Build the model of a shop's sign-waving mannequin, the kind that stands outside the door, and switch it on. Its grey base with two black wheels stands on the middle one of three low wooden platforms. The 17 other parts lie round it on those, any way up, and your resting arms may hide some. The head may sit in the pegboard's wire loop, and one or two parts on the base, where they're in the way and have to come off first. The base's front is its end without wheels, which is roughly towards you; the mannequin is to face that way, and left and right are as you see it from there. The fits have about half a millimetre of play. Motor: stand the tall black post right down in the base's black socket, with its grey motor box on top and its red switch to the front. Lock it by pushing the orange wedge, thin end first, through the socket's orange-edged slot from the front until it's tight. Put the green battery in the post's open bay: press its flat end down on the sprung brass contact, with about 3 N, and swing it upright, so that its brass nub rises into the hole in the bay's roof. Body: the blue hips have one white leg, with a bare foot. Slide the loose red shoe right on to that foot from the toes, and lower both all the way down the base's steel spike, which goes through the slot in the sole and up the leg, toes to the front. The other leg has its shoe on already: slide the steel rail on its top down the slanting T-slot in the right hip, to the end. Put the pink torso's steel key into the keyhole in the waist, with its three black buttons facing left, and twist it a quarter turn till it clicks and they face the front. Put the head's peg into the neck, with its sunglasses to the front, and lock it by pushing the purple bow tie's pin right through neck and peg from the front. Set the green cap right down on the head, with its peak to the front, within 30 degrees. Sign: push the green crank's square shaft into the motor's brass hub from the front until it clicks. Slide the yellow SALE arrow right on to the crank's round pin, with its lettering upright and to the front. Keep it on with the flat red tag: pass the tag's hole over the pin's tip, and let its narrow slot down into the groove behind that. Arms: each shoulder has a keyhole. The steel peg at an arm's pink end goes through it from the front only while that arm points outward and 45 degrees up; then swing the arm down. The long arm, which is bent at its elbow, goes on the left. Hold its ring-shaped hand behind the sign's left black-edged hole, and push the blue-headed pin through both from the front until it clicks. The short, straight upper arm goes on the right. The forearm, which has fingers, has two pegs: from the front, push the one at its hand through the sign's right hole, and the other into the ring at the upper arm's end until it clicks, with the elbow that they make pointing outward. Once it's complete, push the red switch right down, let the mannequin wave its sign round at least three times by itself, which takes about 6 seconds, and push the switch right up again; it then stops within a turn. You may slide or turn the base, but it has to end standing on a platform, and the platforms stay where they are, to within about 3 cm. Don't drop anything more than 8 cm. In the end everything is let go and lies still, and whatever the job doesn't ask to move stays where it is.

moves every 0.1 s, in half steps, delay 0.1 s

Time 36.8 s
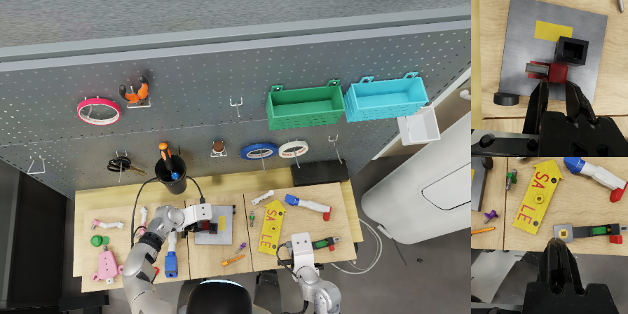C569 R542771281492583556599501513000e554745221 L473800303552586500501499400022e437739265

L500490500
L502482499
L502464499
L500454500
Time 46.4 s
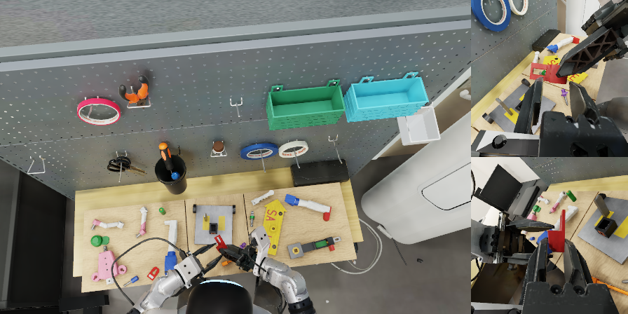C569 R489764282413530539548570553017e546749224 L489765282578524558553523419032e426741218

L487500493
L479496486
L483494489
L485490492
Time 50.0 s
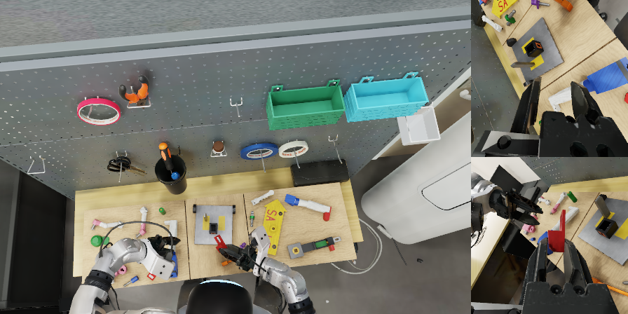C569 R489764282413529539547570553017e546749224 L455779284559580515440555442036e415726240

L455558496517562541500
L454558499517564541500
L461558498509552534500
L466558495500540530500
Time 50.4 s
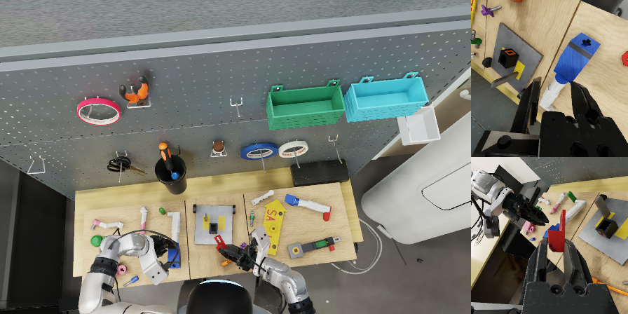C569 R489764282413529539547570553017e546749224 L450788283545589503414544475036e418730247

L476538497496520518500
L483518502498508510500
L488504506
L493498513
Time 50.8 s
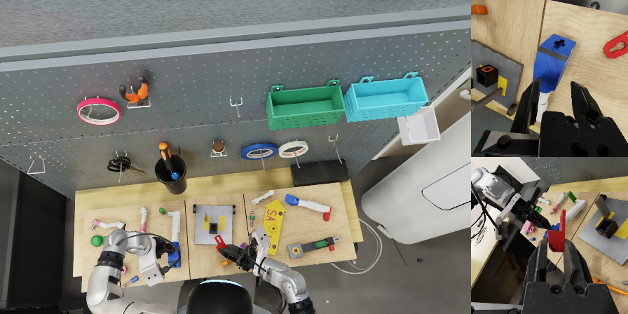C569 R489764282413529539547570553017e546749224 L447793281538592496409537483036e420732250

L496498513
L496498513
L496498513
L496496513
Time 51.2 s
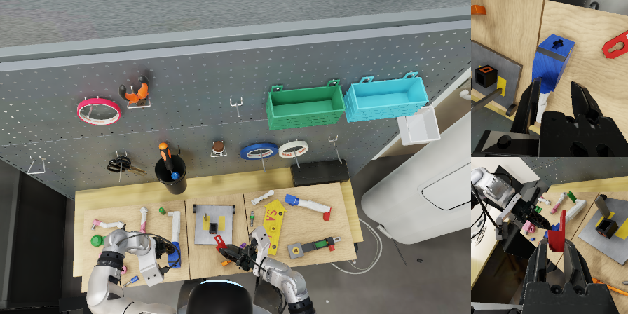C569 R489764282413529539547570553017e546749224 L447794281538592496409537483036e420732250

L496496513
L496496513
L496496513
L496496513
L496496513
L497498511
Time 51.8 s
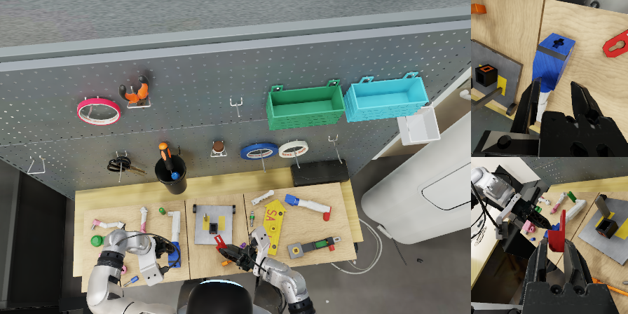C569 R489764282413529539547570553017e546749224 L447793282538593497409537483036e420732250

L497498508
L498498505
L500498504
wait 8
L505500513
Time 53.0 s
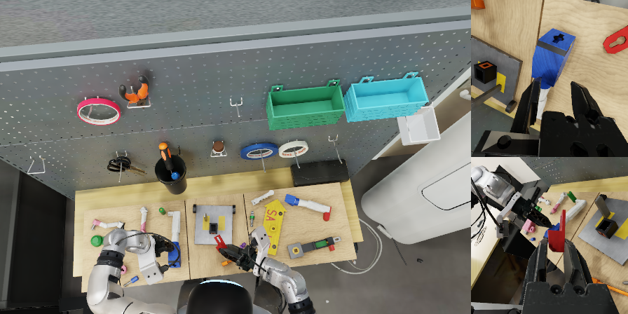C569 R489764282413529539547570553017e546749224 L446793283537593498409536483036e420732251

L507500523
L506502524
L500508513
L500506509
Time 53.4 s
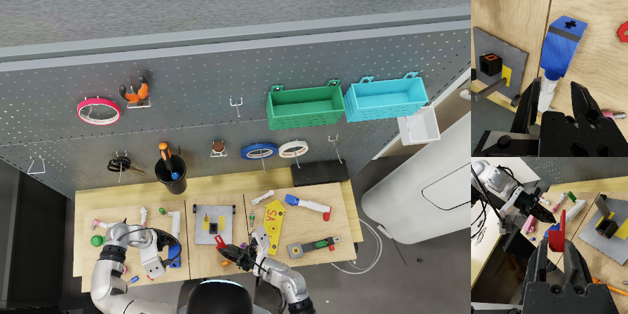C569 R489764282413529539547570553017e546749224 L448792288538592500409538483036e422732254

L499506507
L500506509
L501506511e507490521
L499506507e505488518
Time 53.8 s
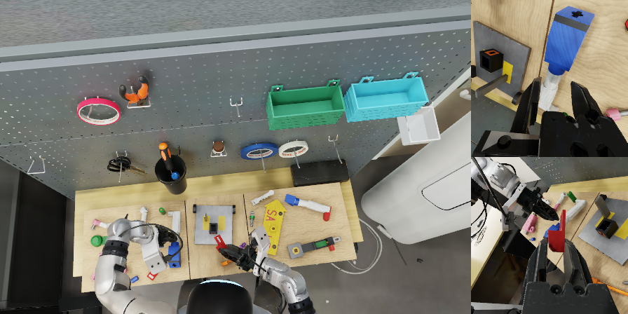C569 R489764282413529539547570553017e546749224 L449792291539592499409538483036e423732257

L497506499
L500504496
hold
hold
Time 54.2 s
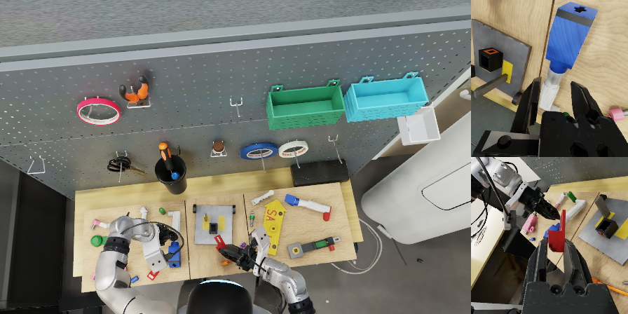C569 R489764282413529539547570553017e546749224 L449793291538593498409537483036e424731259

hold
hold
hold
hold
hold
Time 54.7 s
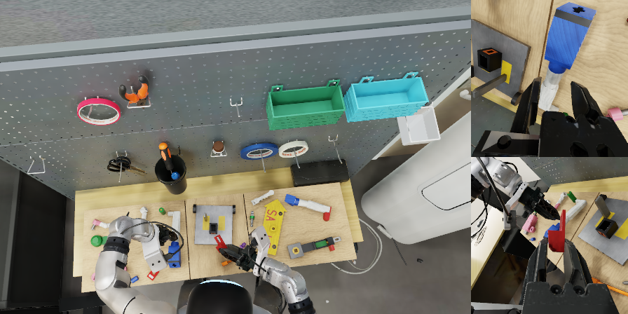C569 R489764282413529539547570553017e546749224 L449793291537593498409537483036e424732259

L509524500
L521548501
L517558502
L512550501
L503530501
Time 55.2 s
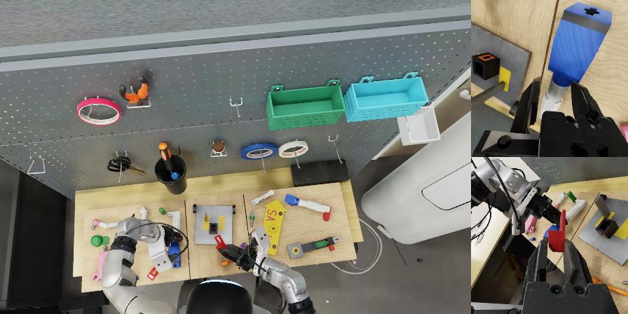C569 R489764282413529539547570553017e546749224 L453800291539592498409538482036e427734260

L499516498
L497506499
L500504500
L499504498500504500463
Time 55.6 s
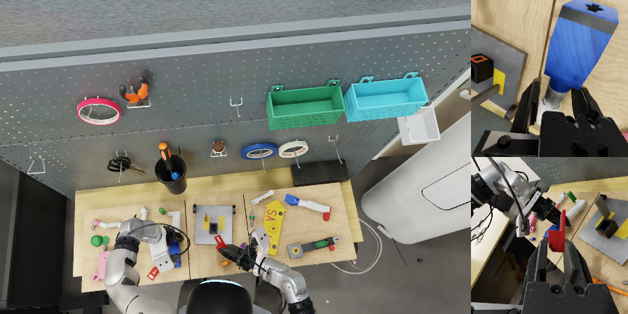C569 R489764282413529539547570553017e546749224 L453802291538592498409537482036e428735261

L501504497500504500463
L501504497500502500475
L498504496499502503476
L498504496499502503476
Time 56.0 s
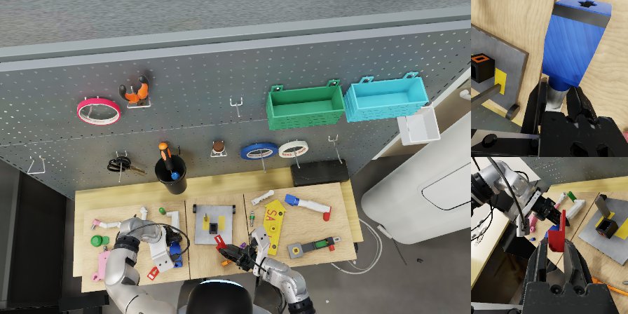C569 R489764282413529539547570553017e546749224 L453802291539592498409538483024e428735261

L498492496
L498478496
L504452498
L508434498
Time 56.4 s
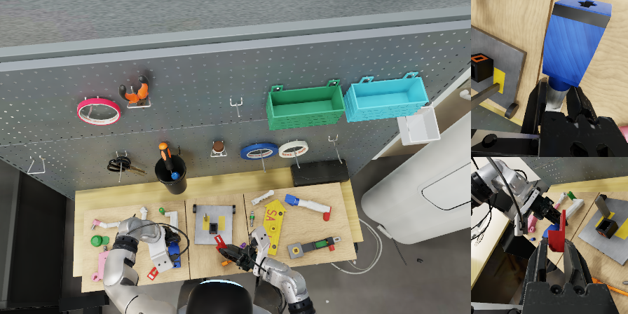C569 R489764282413529539547570553017e546749224 L451799291536593498408535483024e427734260

L509450500
L512474501
L509494500
L505496502
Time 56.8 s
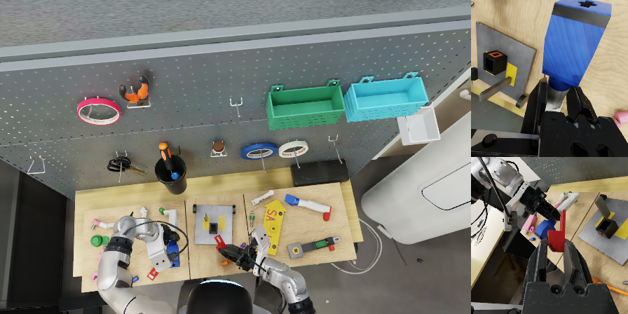C569 R489764282413529539547570553017e546749224 L452793291537593497408536483024e425732259

L504496500
L504498500
L505498502
hold
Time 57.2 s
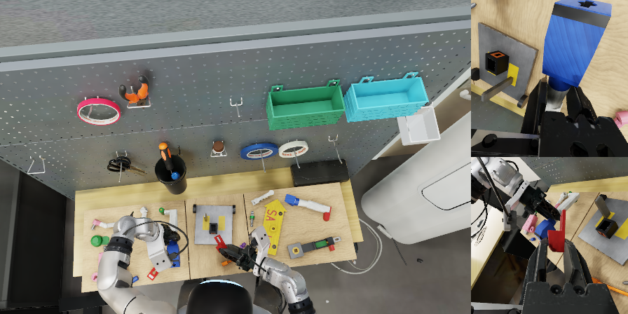C569 R489764282413529539547570553017e546749224 L452792291538593497409537483024e424733258

hold
R510518479484500513490 L517496489499488485490
R518534461466498526490 L532492479495478469490
R530554440448498543490 L547476473495462451490
R537560432441498551490 L554462479496454444490
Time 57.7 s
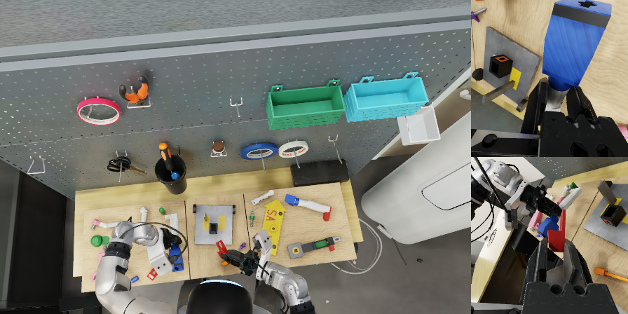C569 R491769276409524533537583541017e547748221 L456792286550587499417548471024e422734253

R533554438446500544490 L549446486497446441490
R526544450458500535490 L543436496497444441490
R514522470475500522490 L530430502494442445490
R508512485487500509490 L525428505491442444490
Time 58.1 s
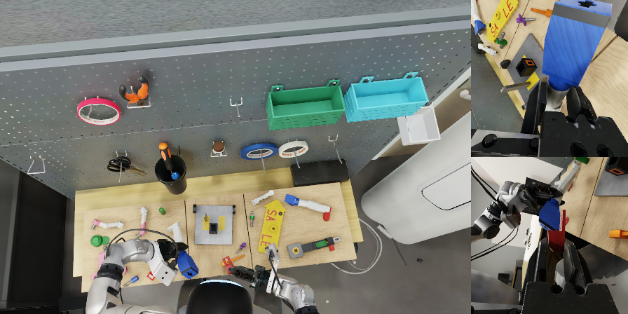C569 R496777267405511528516597517017e548747219 L463785282573567515450567445024e419734241

R503502496 L524428508488444443490
L526428507486444442490
L529430508483446441490
L532434506482448439490
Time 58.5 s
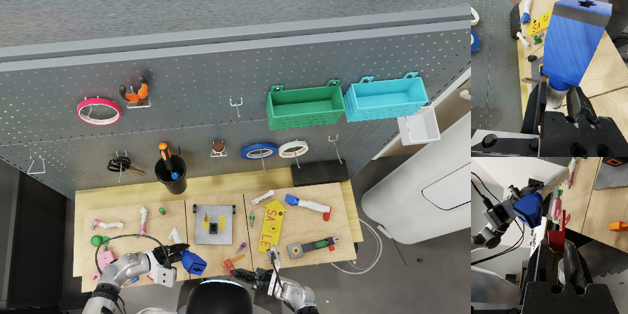C569 R496778267405511529516597516017e548747219 L467774282582544536494570428024e418734230

L531438509482450439490
L529442508479452439490
L522448507478452439490
L516454505474452441490
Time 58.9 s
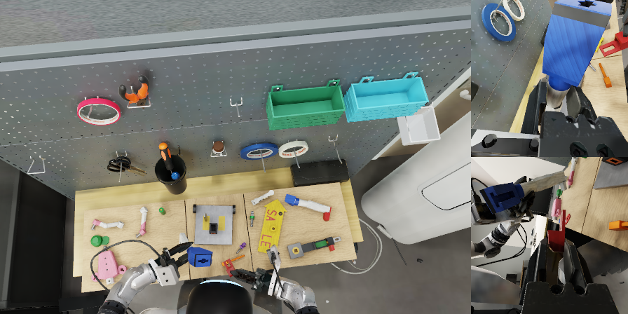C569 R496778267405511528515598515017e548747219 L471765284579521557539555426024e421735221

L514462502470452441490
L515468499468454442490
L543468496470464441490
L571466495471474440490
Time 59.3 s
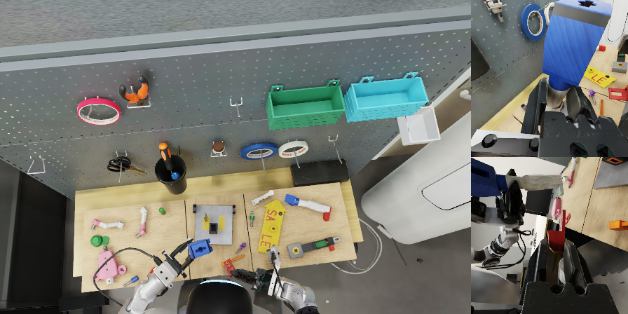C569 R496778267405511528515598515017e548747219 L474759286565507576572524436024e426738214

L583464491479488450490
L579464488487498462490
L553474489493502479490
L530484489496502488490
